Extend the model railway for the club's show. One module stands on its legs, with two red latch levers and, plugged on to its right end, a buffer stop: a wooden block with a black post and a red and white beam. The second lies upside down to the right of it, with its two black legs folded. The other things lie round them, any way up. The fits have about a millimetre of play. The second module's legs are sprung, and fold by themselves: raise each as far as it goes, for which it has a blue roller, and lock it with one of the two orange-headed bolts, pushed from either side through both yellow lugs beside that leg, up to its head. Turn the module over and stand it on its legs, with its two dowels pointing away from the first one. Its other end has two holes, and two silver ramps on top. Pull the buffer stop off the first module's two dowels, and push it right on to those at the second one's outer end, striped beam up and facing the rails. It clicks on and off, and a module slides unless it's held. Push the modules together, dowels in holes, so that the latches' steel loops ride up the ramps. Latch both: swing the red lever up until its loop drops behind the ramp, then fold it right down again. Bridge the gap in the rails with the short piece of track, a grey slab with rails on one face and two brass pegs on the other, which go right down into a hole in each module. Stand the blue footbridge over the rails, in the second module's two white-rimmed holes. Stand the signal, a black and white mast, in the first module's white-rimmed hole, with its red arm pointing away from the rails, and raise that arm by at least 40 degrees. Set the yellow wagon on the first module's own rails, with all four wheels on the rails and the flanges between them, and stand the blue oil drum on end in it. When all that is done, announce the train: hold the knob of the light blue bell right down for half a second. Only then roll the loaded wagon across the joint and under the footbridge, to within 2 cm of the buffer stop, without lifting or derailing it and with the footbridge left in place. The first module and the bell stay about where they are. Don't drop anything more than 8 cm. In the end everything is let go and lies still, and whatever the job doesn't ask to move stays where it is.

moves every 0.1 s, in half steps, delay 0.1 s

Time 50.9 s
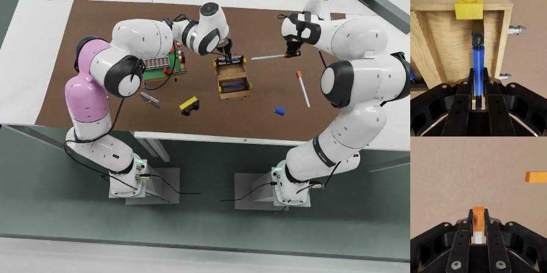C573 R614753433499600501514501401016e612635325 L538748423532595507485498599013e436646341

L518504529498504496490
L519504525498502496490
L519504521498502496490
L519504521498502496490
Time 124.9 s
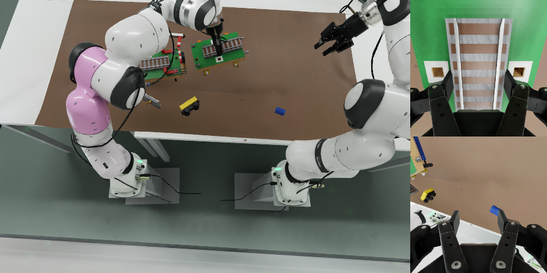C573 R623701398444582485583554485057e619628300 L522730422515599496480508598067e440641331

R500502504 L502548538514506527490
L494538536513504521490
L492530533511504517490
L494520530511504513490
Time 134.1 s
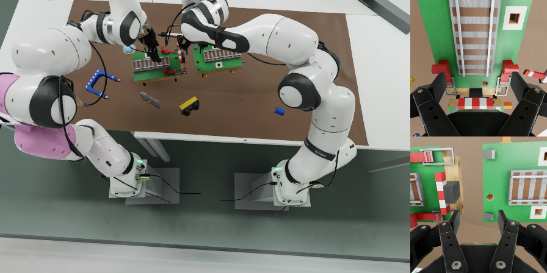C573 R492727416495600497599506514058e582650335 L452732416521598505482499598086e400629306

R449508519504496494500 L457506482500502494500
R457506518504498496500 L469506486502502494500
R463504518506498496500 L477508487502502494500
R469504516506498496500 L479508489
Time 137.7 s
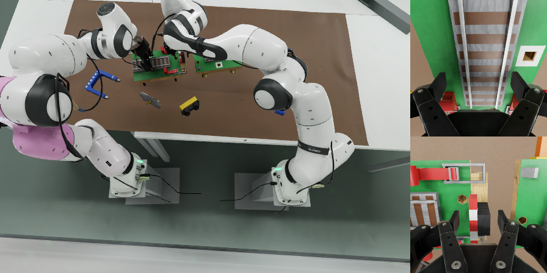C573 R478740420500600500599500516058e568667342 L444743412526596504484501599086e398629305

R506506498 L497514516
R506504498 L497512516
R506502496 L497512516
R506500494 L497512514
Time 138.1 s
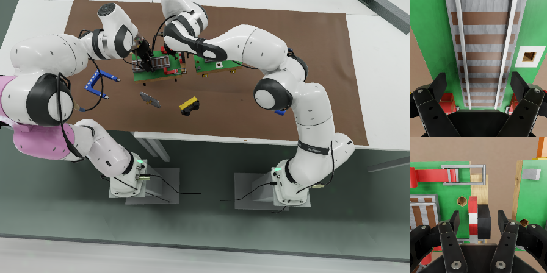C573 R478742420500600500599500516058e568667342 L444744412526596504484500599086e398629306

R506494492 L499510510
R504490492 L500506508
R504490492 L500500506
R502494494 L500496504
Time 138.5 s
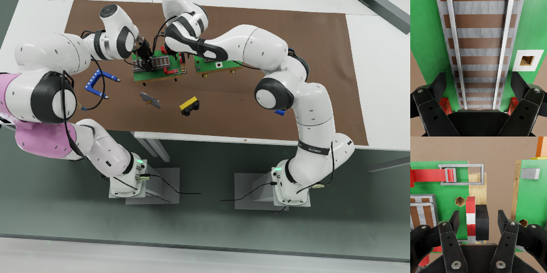C573 R479742420500600500599500516058e569666342 L444746413525597505483499599086e400629308

L500494504
L500494502
R496504502 L500496500
R496504502
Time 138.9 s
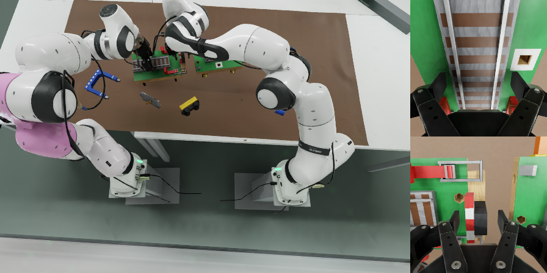C573 R480741419500600500599500516058e570665341 L444746414525597506483499599086e400629308

R496502502
R494502502
R494502502
R494502500
R494502502
R496502502
R496502502
R496502502
R496502502
R496502502
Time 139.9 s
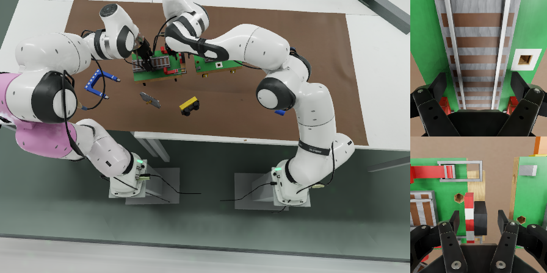C573 R480741419500600500599500516058e570665341 L444746414525597505483499599086e400629308

R496502502
R496500502
R496500500
hold
R498498498500500500460 L500498500500500498460
R498498498500500500460 L500498500500500498460
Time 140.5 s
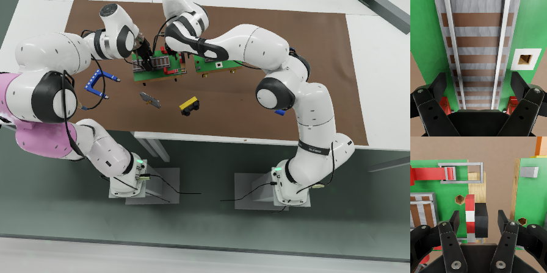C573 R479741420499600500599501515057e569665342 L444746414525597505483499599086e400629308

R500498498500500500460 L500498500500500498460
R500500498500500498460 L500500500500500500460
R502500498500500498473 L500500500500500500460
R502500498500500498473 L500500500500500500460
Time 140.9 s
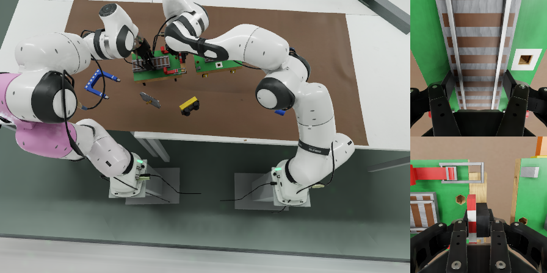C573 R479741420499600500599501515027e569665342 L444746414525597505483499599066e400629308

R502500498500500498473 L500500500500500500460
hold
hold
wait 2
R510500499
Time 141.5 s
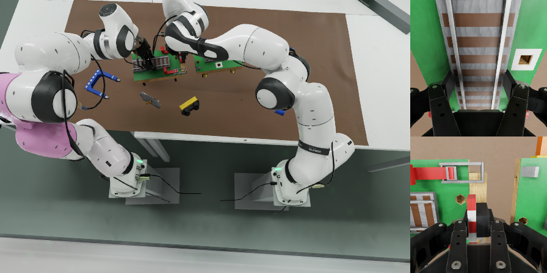C573 R479741420499600500599501515027e569666342 L444746414525597505483499599066e400629308

R520500501
R528500502
R538500504
R536500504
R544500505
R548500505
R554500507
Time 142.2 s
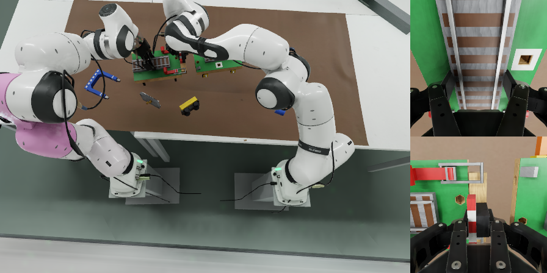C573 R479741420499600500599501515027e570665342 L444746414525597505484499599066e400629308

R558500507
R563500508
R567500508
R558500507
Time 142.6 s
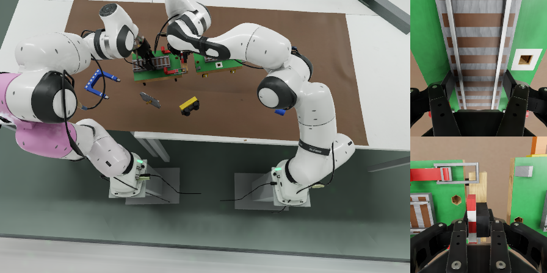C573 R482741420499600499599501514027e571664342 L444745414526597505484499599066e400629308

R546500505
R536500504504496500490
R528496500504494500490
R524494499504494500490
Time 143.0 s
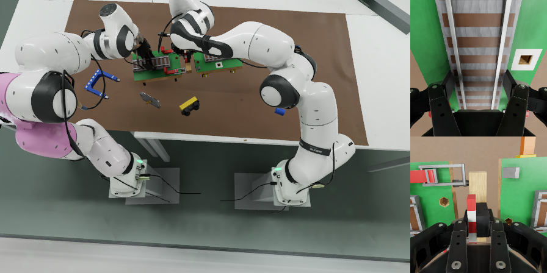C573 R485742421500600498599500513027e573663342 L444745414526597505483500599066e400629308

R524494499504494500490
R524496497
R524502491
R517512485
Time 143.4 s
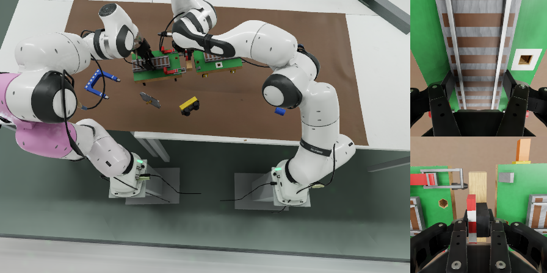C573 R487739423498600501599502514027e574660341 L444746414526597505483500599066e400629308

R509520483
R501520488
R498514494
R496506500
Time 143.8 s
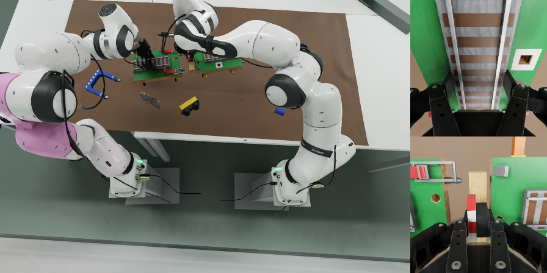C573 R489741421500600500599500516027e576658340 L444746414526597505483500599066e400629308

R494500504
R494498504
R494498504
R494498504
R494498504
R494498504
R496500504
R496502502
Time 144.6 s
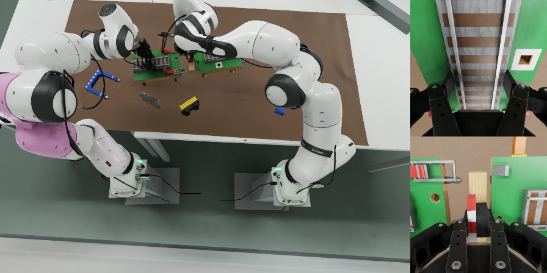C573 R489741421500600501599500516027e575658340 L444746414526597505483500599066e400629308

R496504500
R498506500
R498506500
R498504500
hold
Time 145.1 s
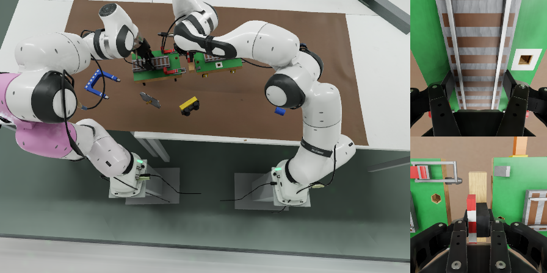C573 R488741421500600501599500516027e575659340 L444746414525597505484500599066e400629308

hold
hold
hold
hold
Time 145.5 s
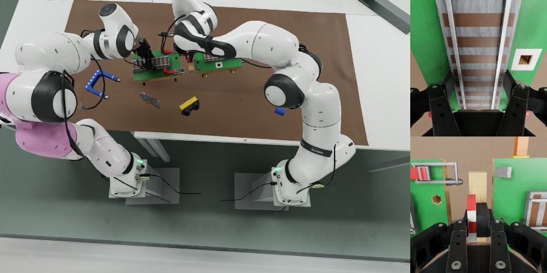C573 R488741421500600500599500516027e575659340 L444746414525597505484499599066e400629308

hold
hold
hold
R502480500 L500500500500500500516
R502460500 L500500500500500500516
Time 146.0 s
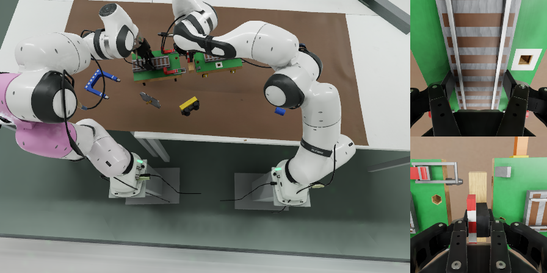C573 R488741421500600500599500516027e575659340 L444746414525597505484499599066e400629308

R502440500 L496480498500500500516
R500426498 L490460497500500500512
R504416498 L482436497
R508412496 L478416495
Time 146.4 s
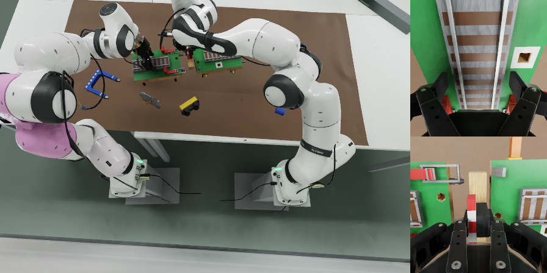C573 R488734422500600500599500515027e575659340 L444744414524597505485499599082e399629307

R534418498 L504426498
R556426503 L534444502
R572438504 L552468503
R590454505 L573490508
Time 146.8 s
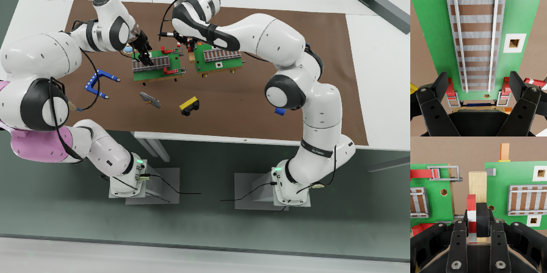C573 R491723423500600501599500515027e576657339 L445734414526596506485498599082e396629303

R602468502 L585502513
R610478498 L595510521
R586486491 L575512524
R586490491 L578514530
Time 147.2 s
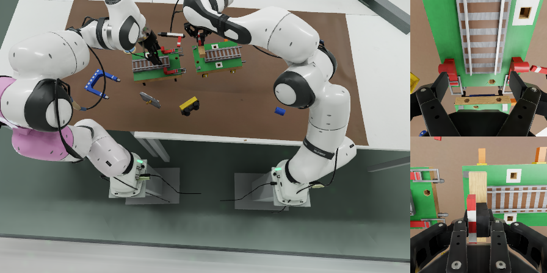C573 R503717426500600500599500515027e582652338 L456733414525597505486498599082e399629305

R586494491 L584514533498494498500
R598496494 L596512535500494496500
R582496493 L578512530500494496500
R586498493 L582512531
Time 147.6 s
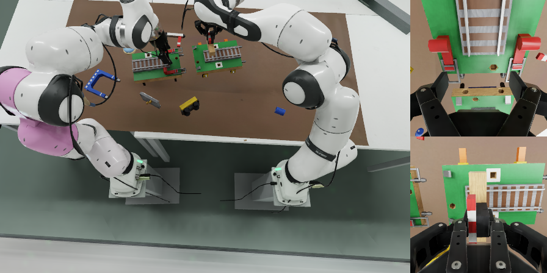C573 R514716428501600499599499515027e587647335 L467734416525597505485499599082e406629309

R588500493 L584512531
R598504494502496502490 L596512533
R580504491 L578512530
R584506491 L584514531500496498505
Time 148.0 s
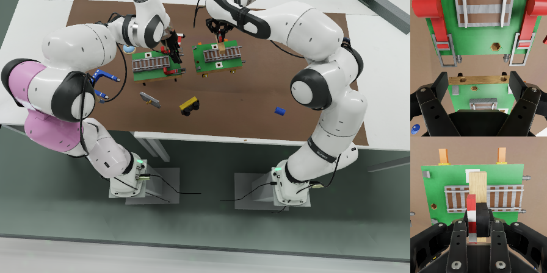C573 R526716430501600499599499515027e592643333 L478735417525597505485499599082e412630314

R586508491 L588514533500496498505
R596512495 L598512534500494498505
R578508492 L580512529
R582512491 L582514529
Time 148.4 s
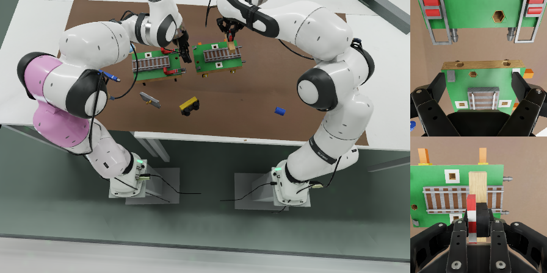C573 R537717432501600499599499516027e596641330 L489735420525597505485499599087e419631318

R584516491 L584514531
R592522493 L594514533
R573518488 L576512528
R573526488 L566514526
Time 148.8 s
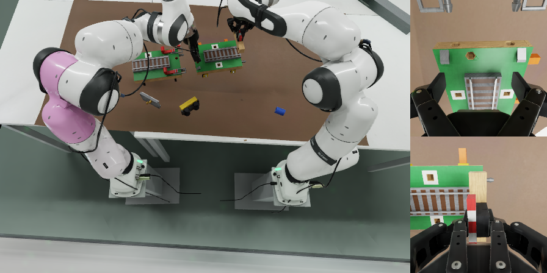C573 R549720435501600499599499516027e599639329 L500736422525597506485498599087e425633322

R573534488 L557512523
R582542489 L557510521
R565532486 L545506517
R551542485 L533506514
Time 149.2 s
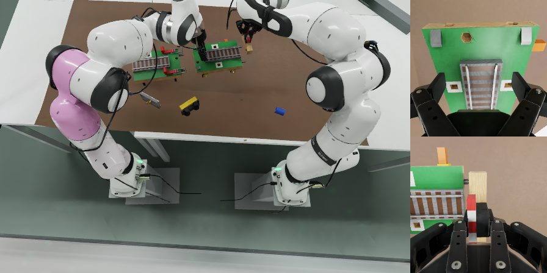C573 R559725436501600499599499516027e602638328 L507737424525597506485498599087e430635324

R537546482 L521506511
R529550480 L514506507496496498500
R525548481 L512506505496496498500
R523538483 L510506505
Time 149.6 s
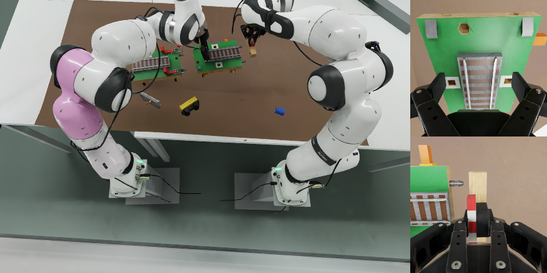C573 R564732437501600499599499516027e603638328 L510738425525597506484498599087e432636325

R517532485 L506504504
R511528485 L502502504
R507526488
R507526488
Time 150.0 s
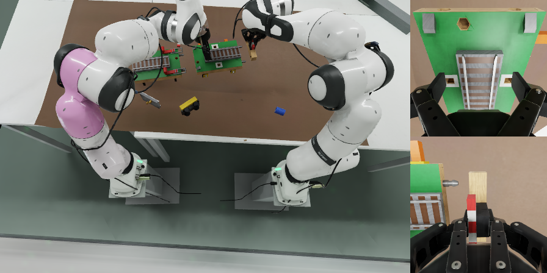C573 R565736436501600499599499516027e603638328 L511738425525597505483499599087e433637326

R507526490
R506526492
R506526492
R506522494
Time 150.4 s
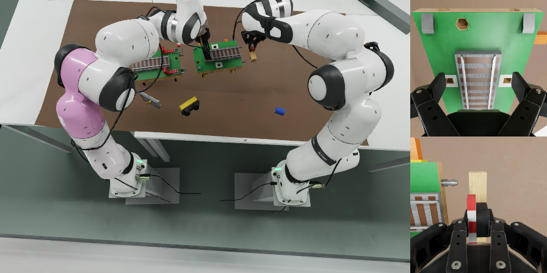C573 R565739435501600499599499516027e603638328 L511738426525597505483499598087e434637326

R506516494
R506512494
R506510496
R506510496
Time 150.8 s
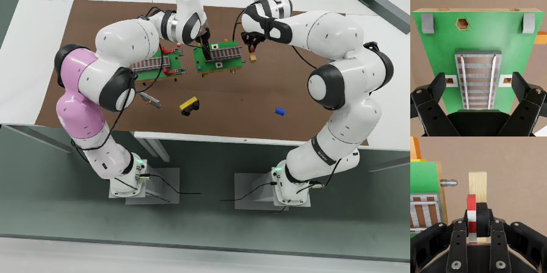C573 R565740435501600499599499516027e603638329 L511738426525597505483499598087e434637326

R506510496
R508508494
R506504494
R504500492
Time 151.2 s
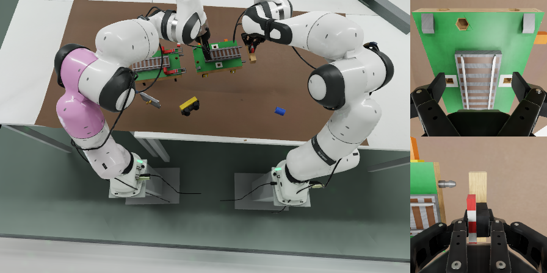C573 R566742435500600500599500516027e603638329 L511738426525597505483499598087e434637326

R500494492
R498492492
R498490494
R500492494
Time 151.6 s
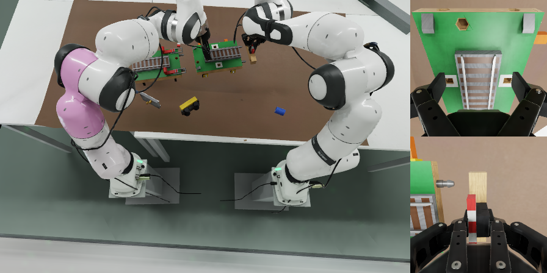C573 R566742435500600500599500517027e604638328 L511738426525597505483499598087e434637326

R500494496
R502498496
hold
hold
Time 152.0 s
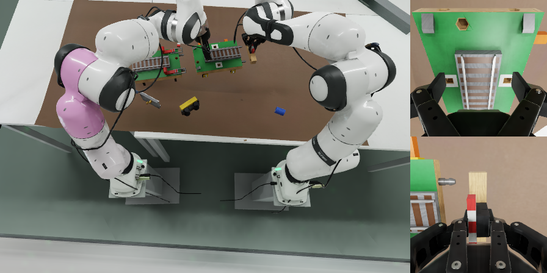C573 R566741434500600500599500517027e604637327 L511738426525597505483499598087e434637326

hold
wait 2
R496502502 L500510498
R494502502498500498490 L504518500
R490502503 L506526502
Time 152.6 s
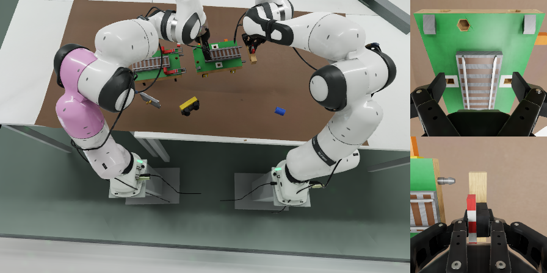C573 R566741434500600500599500516027e604637327 L510739425525597505483500598087e433637326

R488502503496500498490 L510530505
R488502503 L513528509
R488502503 L515530513
R486502505 L517530517
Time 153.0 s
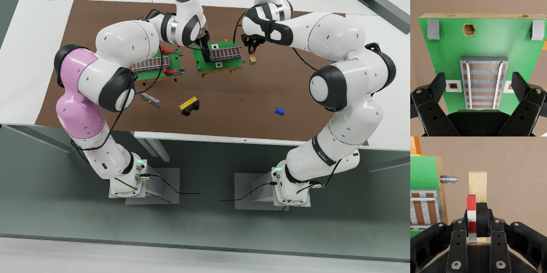C573 R565741433500600500599500517027e604637327 L510741423525597503482501598087e434637326

R484502507 L519532519
R484502507 L517530519
R480502507 L515524519
R478502507 L515518519504502498500
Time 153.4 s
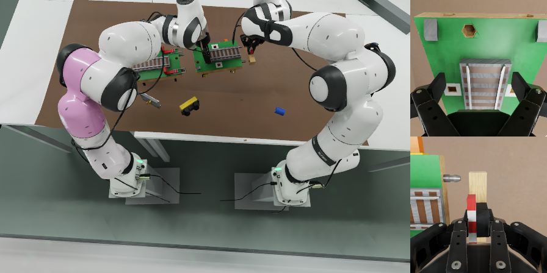C573 R564741433500600500598500518027e604637327 L511743423524597503482501598087e435637327

R480502507496504496490 L513514517504502498500
R484502509496504496490 L513512519506502498500
R487502511498506496490 L511512517
R489504513498506498490 L509510514
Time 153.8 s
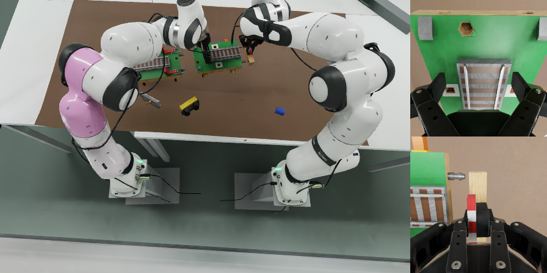C573 R562741432500600499598500519027e603637327 L512745424525597504482500598087e436638327

R491506515498506498490 L505504510
R491506515498506498490 L502498508
R491506515 L500494506
R493506512 L500494504
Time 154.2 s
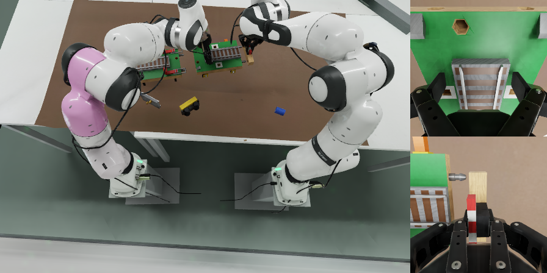C573 R562741432500600498599500517027e603638328 L512746425525597506483499598087e437639328

R499506510
R504504506
R506500504 L500502496
R508498500 L498502496
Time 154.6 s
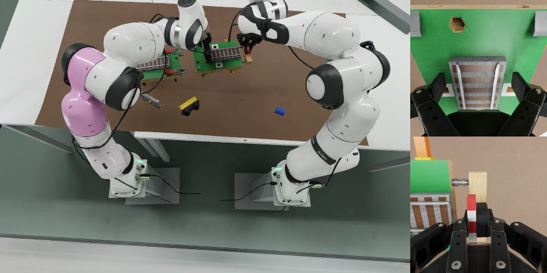C573 R560742434500600497599501516027e602639330 L513745426526596506483498598087e437639328

R506496498 L498502496
R504496498 L498502496
R504496496
R504496498
R504496498
R506496498
R504496496
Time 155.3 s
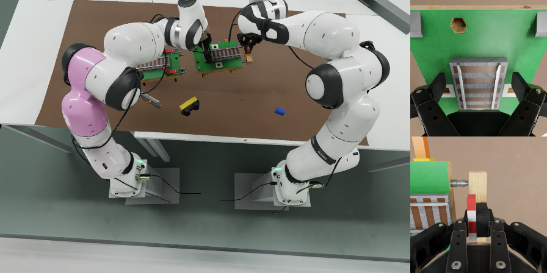C573 R561742434500600498599500516027e602639330 L513746426526597506483499599087e437639328

R504496496
R502496496
R502498496
R502498496
R502500496
